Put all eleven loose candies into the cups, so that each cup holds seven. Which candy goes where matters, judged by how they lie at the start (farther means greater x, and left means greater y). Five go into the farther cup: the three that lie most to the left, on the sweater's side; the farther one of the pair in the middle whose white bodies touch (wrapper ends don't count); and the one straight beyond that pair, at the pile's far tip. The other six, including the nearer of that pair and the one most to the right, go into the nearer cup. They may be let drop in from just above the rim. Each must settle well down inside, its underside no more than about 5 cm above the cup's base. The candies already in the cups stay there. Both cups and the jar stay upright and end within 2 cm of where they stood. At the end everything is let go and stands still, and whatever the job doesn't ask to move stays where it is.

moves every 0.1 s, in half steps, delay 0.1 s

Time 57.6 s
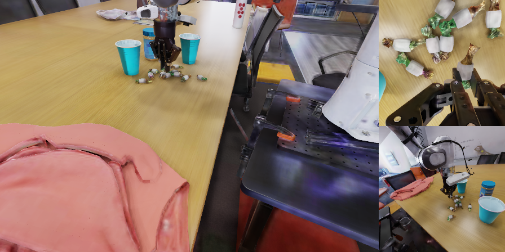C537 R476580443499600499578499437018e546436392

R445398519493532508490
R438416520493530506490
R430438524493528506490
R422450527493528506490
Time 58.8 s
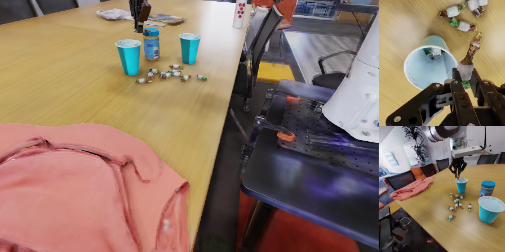C537 R451552453489599493553500415018e546437394

R440532521497514503490
R446530517497514503490
R451530515497512503490
R452530513497512503490
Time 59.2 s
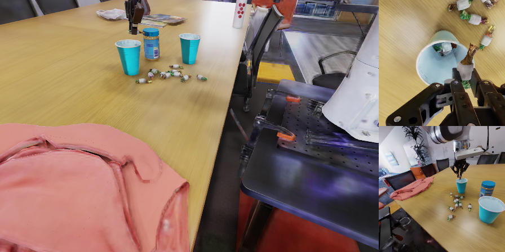C537 R446554456488599493549500413018e543442396

R454530512497510503490
R457530511497510503490
R457528511497510503490
R462528509497510503490
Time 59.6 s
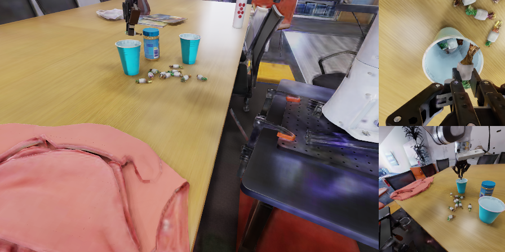C537 R443556458487599493547500412018e541446397

R465524506497510503530
R471522503499508502530
R473520502499506502530
R476520501499506502520
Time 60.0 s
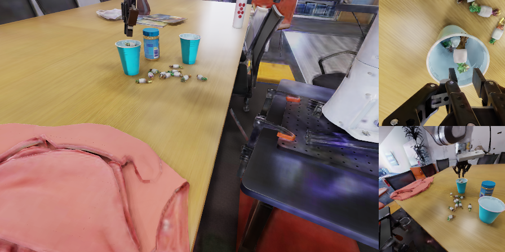C537 R441557459486599493546500411032e540448398

R477520499497506501511
R480518501
R485514500
R490506503
